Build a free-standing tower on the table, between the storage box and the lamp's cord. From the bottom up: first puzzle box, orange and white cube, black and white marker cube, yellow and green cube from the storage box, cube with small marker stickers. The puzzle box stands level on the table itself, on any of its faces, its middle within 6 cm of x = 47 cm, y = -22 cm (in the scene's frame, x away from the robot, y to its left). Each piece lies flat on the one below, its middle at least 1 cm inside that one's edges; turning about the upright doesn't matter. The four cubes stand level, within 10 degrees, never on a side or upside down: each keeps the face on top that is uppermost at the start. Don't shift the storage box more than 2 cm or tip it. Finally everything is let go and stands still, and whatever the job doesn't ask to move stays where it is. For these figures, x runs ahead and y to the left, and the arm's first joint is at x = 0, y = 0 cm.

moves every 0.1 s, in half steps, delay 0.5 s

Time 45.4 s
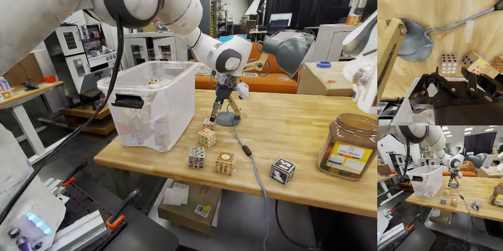C529 R522602446470595508474500404073e463487365

hold
hold
hold
hold
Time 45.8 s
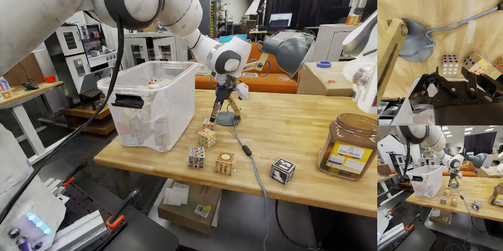C529 R522603446471595509473500404073e464487366

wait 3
R490516497
R484532497
R479542495
R479542495
R483538495
R487530498
R489524500
R491522499
R491522499
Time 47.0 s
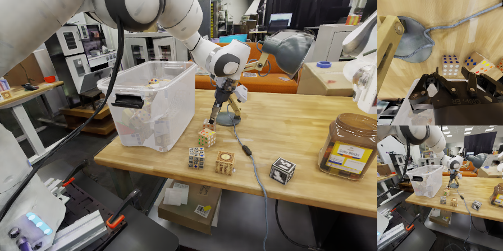C529 R520607446470595509473500404073e464488366

R491524499
R491522499
R493518498
R496512499
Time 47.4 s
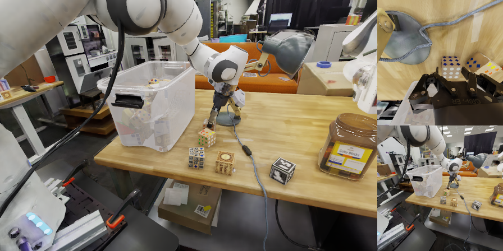C529 R519611446470595509473500404073e464490366

R496508499
R497504499
R497504499
R497504499
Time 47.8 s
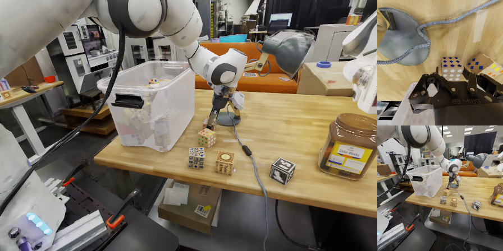C529 R518613447470595509472500404073e464491366

R497504499
R499504496
R501502496
R502502493
R502500495
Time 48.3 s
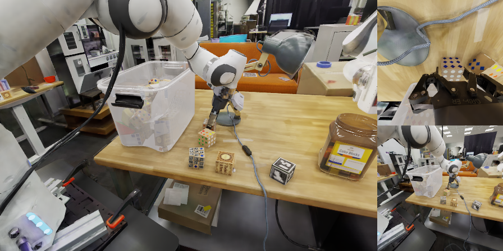C529 R518614447470595509473501404073e464491366

R502498495
hold
hold
hold
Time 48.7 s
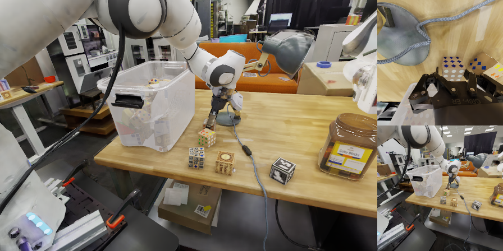C529 R517614447470595509473500404073e464491367

hold
R498496501501500502460
R500496500501500502460
R500496500501500502460
